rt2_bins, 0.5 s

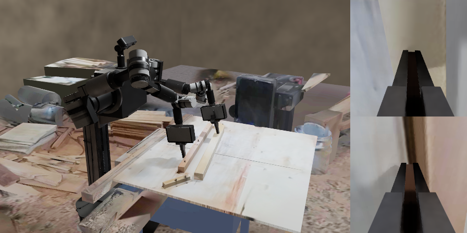R 459 -209 27, 17 -2 -99, 98 -9 17, 0. L 564 119 49, 25 -3 -97, -96 8 -25, 0. Camera 943 -1678 809, -32 88 -34, 94 34 0

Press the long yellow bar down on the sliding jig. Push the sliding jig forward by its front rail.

0 148 126 127 128 128 128 255 147 127 128 128 128 128 255
